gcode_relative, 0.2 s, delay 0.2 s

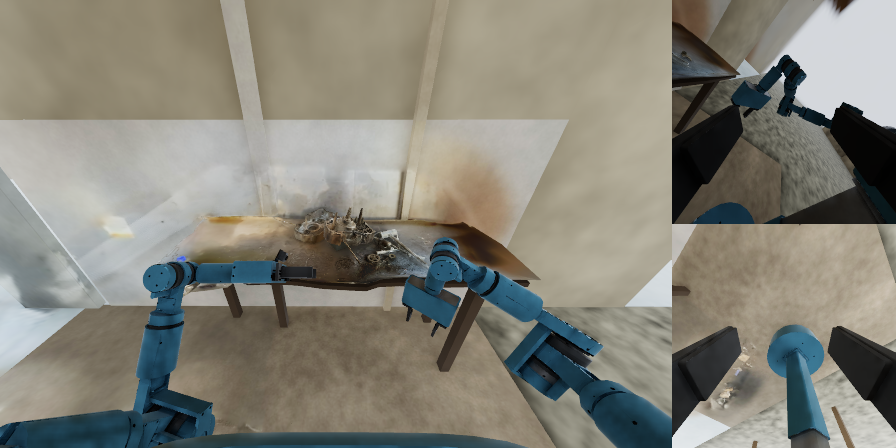R 483 -268 85, 0 1 -100, -65 -76 -1, 72. L 440 68 339, 0 -100 1, -70 1 71, 72. Base. Camera 53 2 697, 87 0 -49, 0 -100 0

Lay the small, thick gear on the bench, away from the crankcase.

M100 (base) 10.1 -0.9 0.0
